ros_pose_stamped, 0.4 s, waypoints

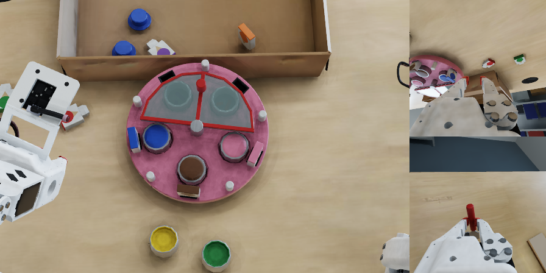R 276 -297 118, 77 -33 -55, -26 -95 20, 9. L 146 132 88, 51 -24 -82, 46 89 3, 16. Camera -120 -2 700, 42 -3 -91, -4 -100 1
right_pose: {position: {x: 0.2761, y: -0.2973, z: 0.1178}, orientation: {x: 0.877, y: -0.069, z: 0.452, w: 0.151}}
right_gripper: {position: 0.0091}
left_pose: {position: {x: 0.1462, y: 0.1320, z: 0.0876}, orientation: {x: 0.229, y: 0.927, z: -0.055, w: 0.291}}
left_gripper: {position: 0.0162}

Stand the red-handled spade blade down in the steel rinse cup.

right_pose: {position: {x: 0.2803, y: -0.3060, z: 0.1125}, orientation: {x: 0.847, y: -0.183, z: 0.489, w: 0.100}}
right_gripper: {position: 0.0000}
left_pose: {position: {x: 0.1464, y: 0.1319, z: 0.0877}, orientation: {x: 0.229, y: 0.927, z: -0.055, w: 0.292}}
left_gripper: {position: 0.0154}
